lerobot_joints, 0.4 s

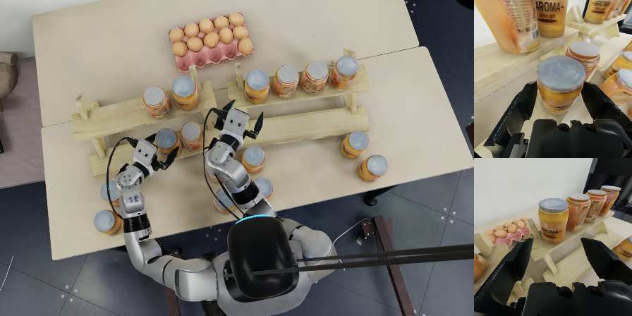R joints -71 26 -3 13 7 44 -78, 395 -45 196, 79 -55 -27, -57 -82 0, 74. L joints -36 44 3 10 -25 29 -49, 372 179 106, 67 -65 -35, -69 -72 2, 64. Camera 12 48 1270, 24 -4 -97, -17 -99 0
{"right_j1.pos": -70.5, "right_j2.pos": 26.4, "right_j3.pos": -3.2, "right_j4.pos": 12.8, "right_j5.pos": 6.5, "right_j6.pos": 43.8, "right_j7.pos": -78.1, "right_grip.pos": 91, "left_j1.pos": -36.1, "left_j2.pos": 44.2, "left_j3.pos": 3.0, "left_j4.pos": 10.2, "left_j5.pos": -24.9, "left_j6.pos": 29.2, "left_j7.pos": -48.7, "left_grip.pos": 78}

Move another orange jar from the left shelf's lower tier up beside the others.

{"right_j1.pos": -70.5, "right_j2.pos": 26.4, "right_j3.pos": -3.2, "right_j4.pos": 12.8, "right_j5.pos": 6.5, "right_j6.pos": 43.8, "right_j7.pos": -78.1, "right_grip.pos": 91, "left_j1.pos": -45.9, "left_j2.pos": 52.3, "left_j3.pos": 7.0, "left_j4.pos": 0.4, "left_j5.pos": -31.3, "left_j6.pos": 49.8, "left_j7.pos": -48.5, "left_grip.pos": 27}
